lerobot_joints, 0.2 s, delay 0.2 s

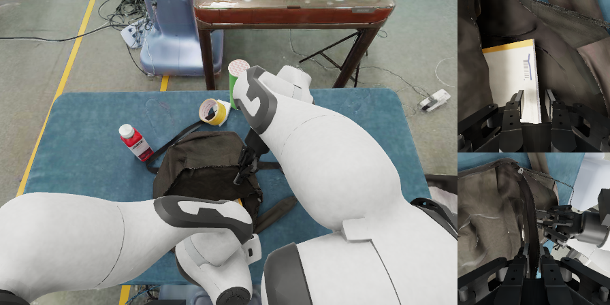R joints -146 -27 152 -110 41 91 35, 446 -51 149, -59 44 -67, -78 -11 61, 10. L joints 24 25 -63 -154 109 133 -100, 335 3 33, 56 9 -82, -81 -14 -57, 29. Camera 222 -31 861, 39 1 -92, -2 -100 -2
{"right_j1.pos": -146.1, "right_j2.pos": -27.5, "right_j3.pos": 152.4, "right_j4.pos": -109.7, "right_j5.pos": 41.2, "right_j6.pos": 90.6, "right_j7.pos": 35.2, "right_grip.pos": 12, "left_j1.pos": 23.6, "left_j2.pos": 24.8, "left_j3.pos": -63.1, "left_j4.pos": -154.1, "left_j5.pos": 108.5, "left_j6.pos": 133.0, "left_j7.pos": -99.5, "left_grip.pos": 34}

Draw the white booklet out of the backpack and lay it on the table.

{"right_j1.pos": -146.1, "right_j2.pos": -27.4, "right_j3.pos": 152.4, "right_j4.pos": -109.8, "right_j5.pos": 41.2, "right_j6.pos": 90.6, "right_j7.pos": 35.2, "right_grip.pos": 1, "left_j1.pos": 24.5, "left_j2.pos": 25.4, "left_j3.pos": -62.9, "left_j4.pos": -153.9, "left_j5.pos": 108.9, "left_j6.pos": 133.1, "left_j7.pos": -98.8, "left_grip.pos": 34}
